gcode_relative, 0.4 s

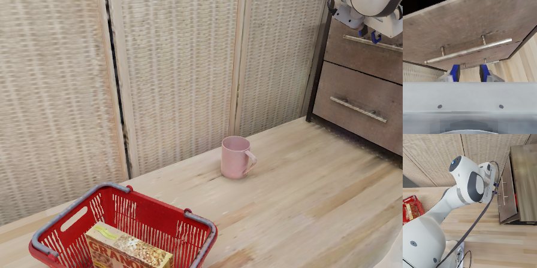R 395 -331 378, 5 -60 -80, -96 18 -20, 35. Camera -77 514 566, 72 -47 -51, -55 -84 1

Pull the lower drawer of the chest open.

G91 G1 X-9.2 Y14.1 Z-40.3 A-3.3 B-10.3 C-8.7 S35.9
